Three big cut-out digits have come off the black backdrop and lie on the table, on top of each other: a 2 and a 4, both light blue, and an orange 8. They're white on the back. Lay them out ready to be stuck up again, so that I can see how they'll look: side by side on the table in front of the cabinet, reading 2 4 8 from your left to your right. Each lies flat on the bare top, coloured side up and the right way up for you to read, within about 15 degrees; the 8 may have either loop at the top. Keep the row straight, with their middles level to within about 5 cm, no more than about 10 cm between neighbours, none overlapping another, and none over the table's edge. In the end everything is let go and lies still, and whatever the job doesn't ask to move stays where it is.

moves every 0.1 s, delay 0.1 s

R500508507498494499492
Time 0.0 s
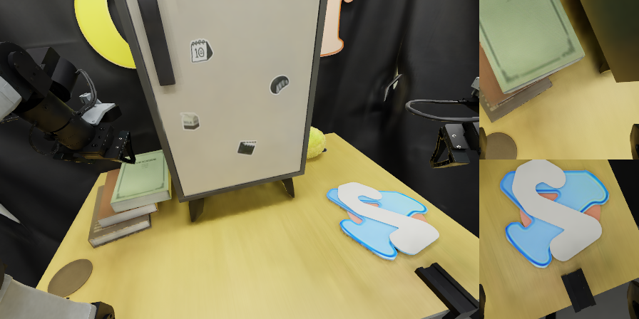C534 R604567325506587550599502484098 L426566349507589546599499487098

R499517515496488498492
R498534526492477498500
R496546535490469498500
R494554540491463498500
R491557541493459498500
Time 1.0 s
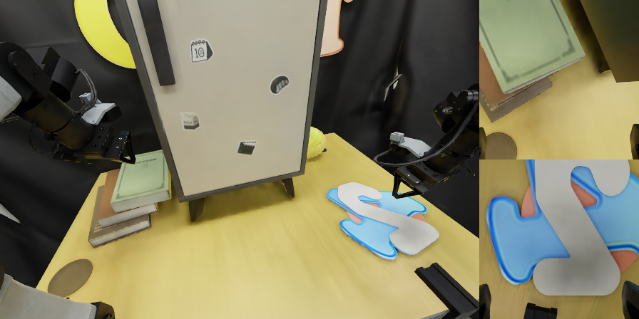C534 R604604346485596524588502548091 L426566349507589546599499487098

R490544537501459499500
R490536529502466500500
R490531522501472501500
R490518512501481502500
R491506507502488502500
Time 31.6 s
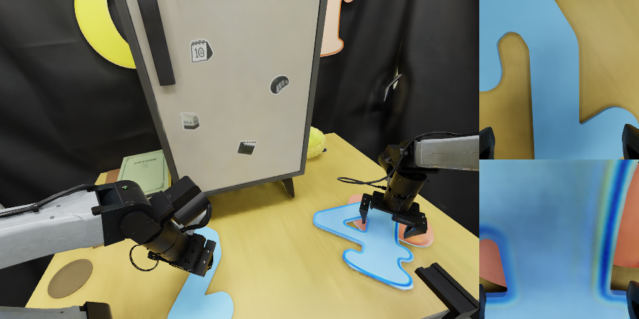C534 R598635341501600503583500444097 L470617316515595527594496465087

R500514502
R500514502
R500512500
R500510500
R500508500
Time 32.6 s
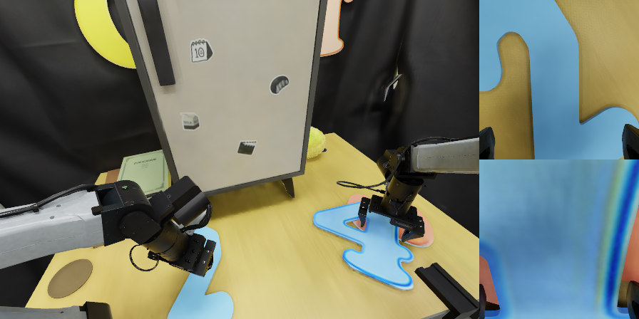C534 R598639342501600502583500444097 L470617316515595527594496465087

hold
hold
hold
R500500500500500500460
R500500500500500500460
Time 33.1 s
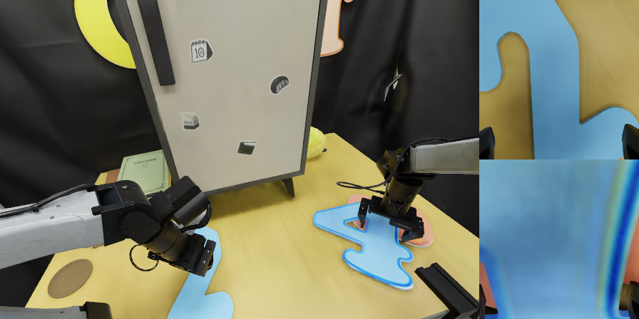C534 R598639342501600502583500444089 L470617316515595527594496465087

R500500500500500500460
R500500500500500500460
R500500500500500500460
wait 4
R500497500
R500493500
R500487500
R500480500
R485477503500495500490
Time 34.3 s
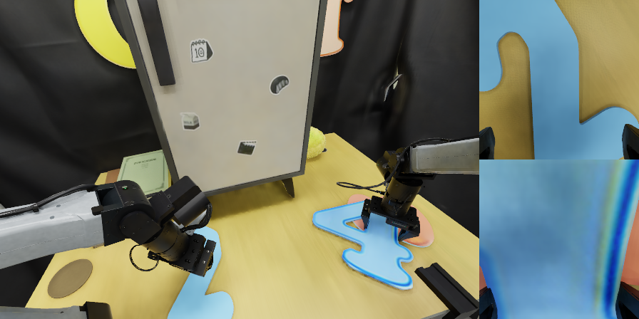C534 R598639341501600501583499444081 L470617316515595527594496465087

R471476506501490500490
R459479506501485500490
R452482504501483500490
R455483503501484500490
R456485501501484500490
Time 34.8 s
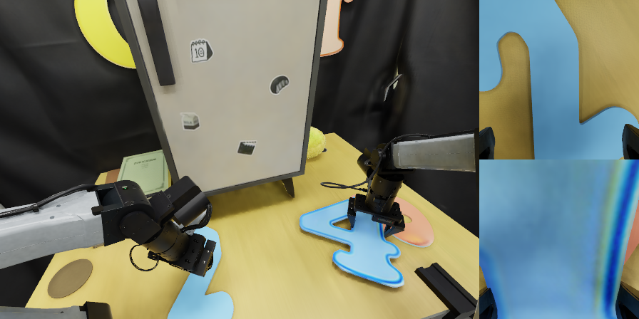C534 R584636342501600498591498458081 L470617316515595527594496465087

R456486500502484500490
R456488498501483499490
R456489497501482500490
R457490496501482500490
R458492496501482500490
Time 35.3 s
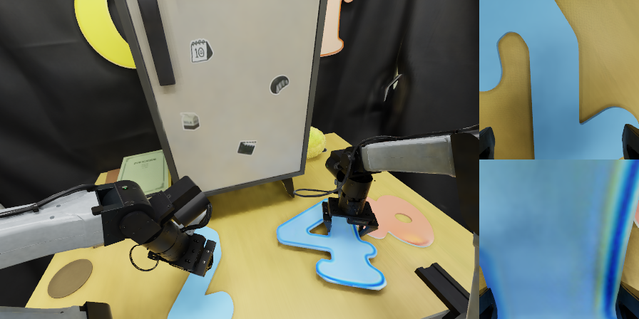C534 R568636340501600498597498476081 L470617316515595527594496465087

R457492496501482500490
R456492497501481500490
R456492498501481500490
R456492497501481500490
R459493495501482500490
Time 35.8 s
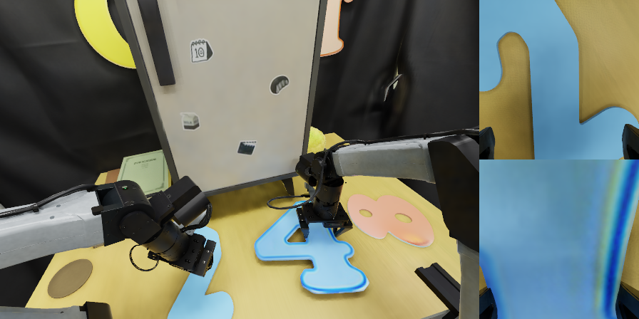C534 R549635338501600500600499501081 L470617316515595527594496465087

R464493494501484500490
R470495494501486500490
R475496495501489500490
R479497497501490500490
R485496499501493500490
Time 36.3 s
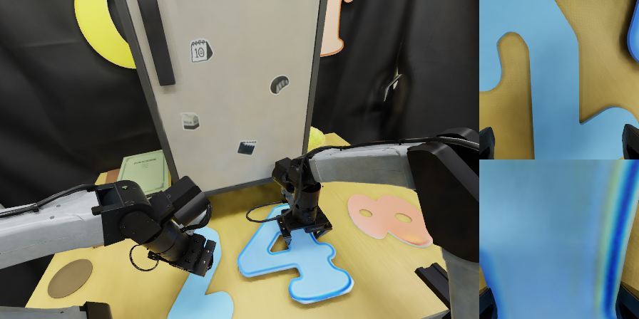C534 R538636335501600500599499516081 L470617316515595527594496465087

R490499502501495500490
R494501503501497500490
R495502504502497501490
R495502504502497501490
R496503503502497501490
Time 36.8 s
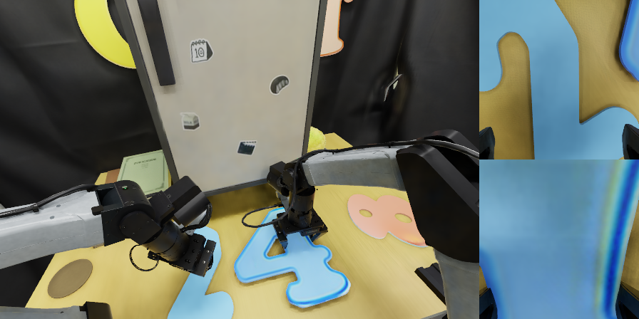C534 R536637335501600500598499518081 L470617316515595527594496465087

R497504501501497500490
R498505500500497500490
R498506500500497500490
R498504499501497500490
R498502499
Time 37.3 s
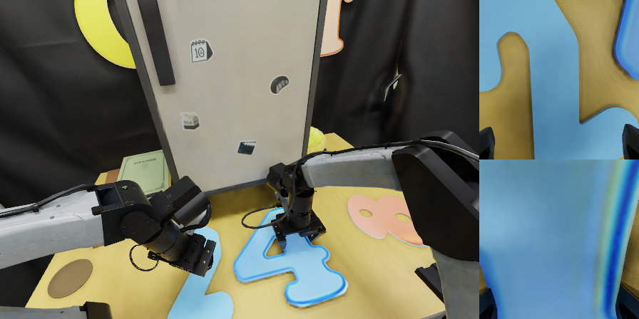C534 R536639335501600500598499518081 L470617316515595527594496465087

R498500500
R498498500
R498498499
R498498499
R498498499
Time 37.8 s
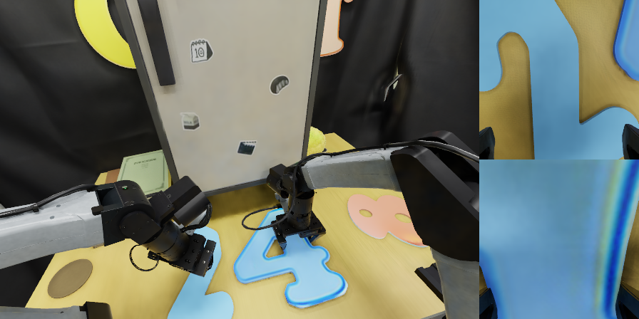C534 R536640335501600501598499518081 L470617316515595527594496465087

R499498499
R499498500
hold
R500498501
R500498501
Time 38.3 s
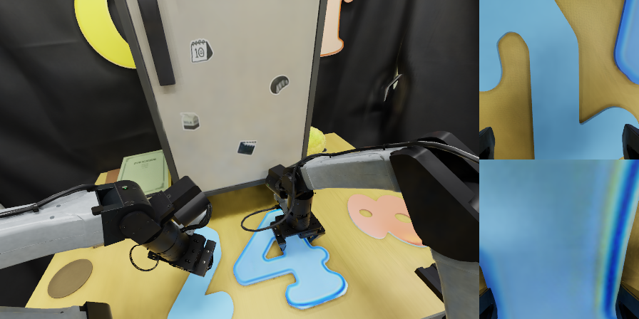C534 R535640335501600501598499520081 L470617316515595527594496465087

R501498501
R500498501500500500518
R500498501500500500518
R500498501500500500516
hold
hold
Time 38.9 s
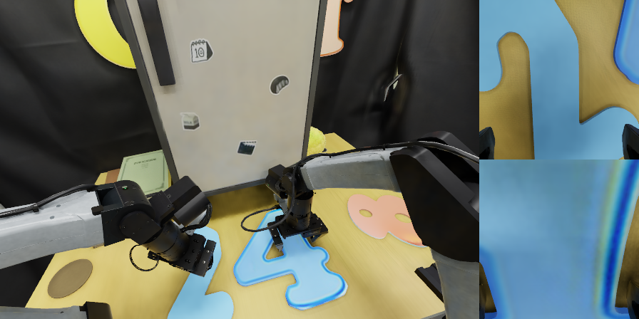C534 R535640335501600501598499521097 L470617316515595527594496465087

hold
R500496501
R499493502
R499489502
R499487501
R500478500
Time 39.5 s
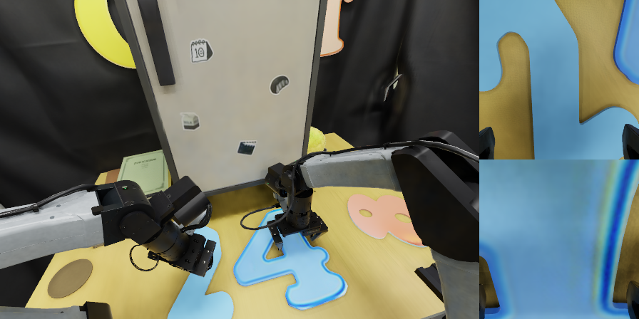C534 R535638335501600500598499521097 L470617316515595527594496465087

R501470500
R513453503503502501500
R525441506505504502500
R548438508507507502495
R566442512508510502495
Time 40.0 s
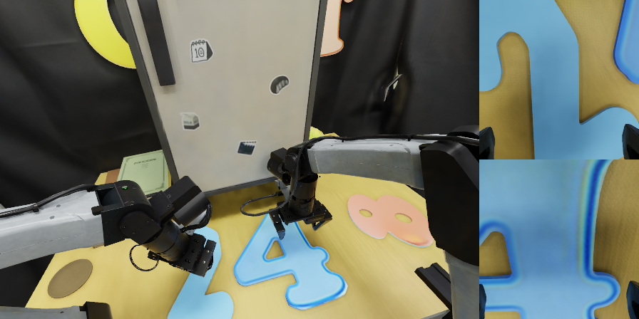C534 R539622338499600505598500518096 L470617316515595527594496465087

R580460514508513500500
R583475515508513500500
R582496518507512499500
R581510521506512499500
R577521527507511500500
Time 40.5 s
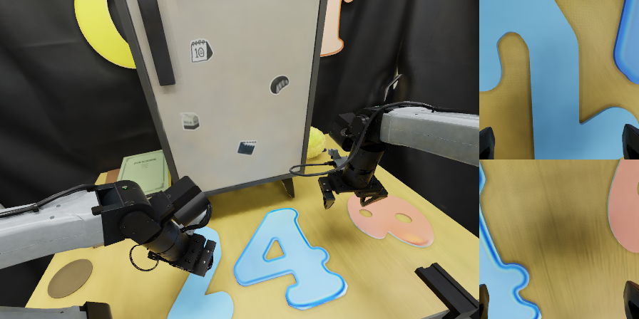C534 R570611344500599513600500498093 L470617316515595527594496465087

R575526532509511500500
R570533532508510500500
R565538531507509499500
R552536526507507499500
R541532522507506499500
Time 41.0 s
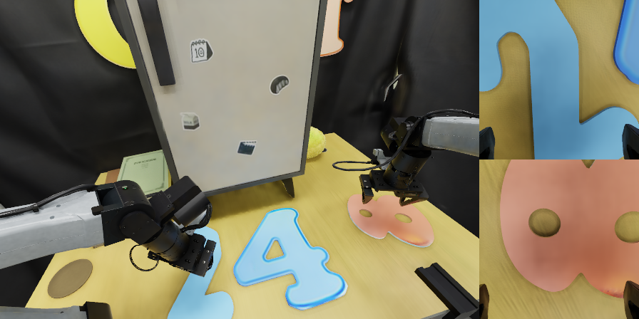C534 R600620353505598520598499479093 L470617316515595527594496465087

R524522516506503500500
R511514512505501501500
R502510508503499501500
R500509505
R500509503
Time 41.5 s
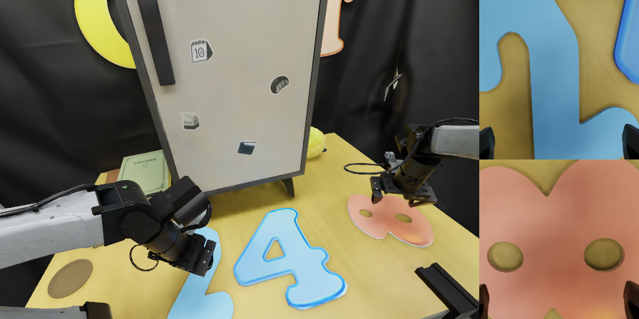C534 R609625356508597524597498475093 L470617316515595527594496465087

R499510503
R499509502
R499506502
R500503501
hold
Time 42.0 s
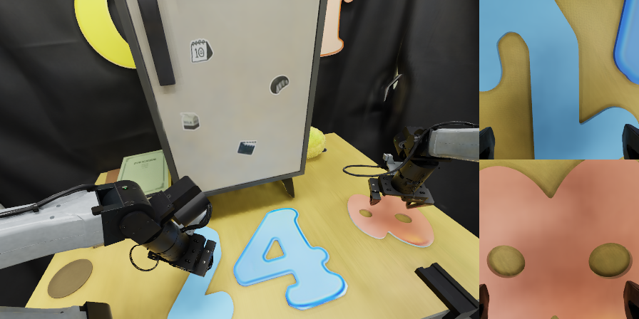C534 R608627357507597525597500476093 L470617316515595527594496465087

hold
hold
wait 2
R500510500500501500500
R501518502501501500500
R501518502
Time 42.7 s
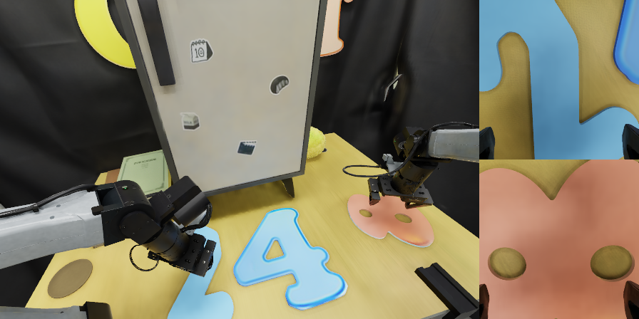C534 R608628357506597525597500476093 L470617316515595527594496465087

R502517505
R502513507503501500500
R502512508504501500500
R502511506503501500500
R502509505
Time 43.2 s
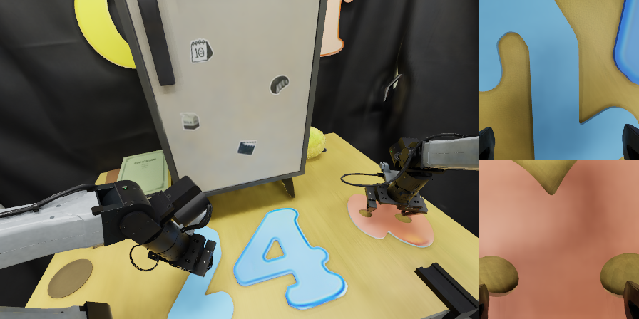C534 R608636357506597525597500476093 L470617316515595527594496465087

R502508505
R502508504
R502509503
R501509502
R501505502
